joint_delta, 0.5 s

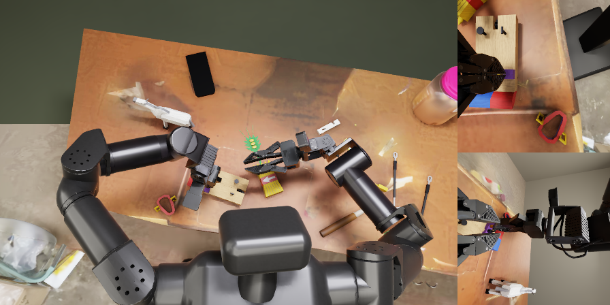R joints -24 -41 43 -89 -30 -7 68, 362 -19 169, -17 95 -26, 98 17 -1, 18. L joints -83 41 -107 -105 -33 -37 -64, 327 114 73, 0 0 -100, 34 94 0, 0. Camera 13 58 1315, 32 -1 -95, -1 -100 1

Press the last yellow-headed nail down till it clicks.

R500500500500500500500501 L505495497507492501506500
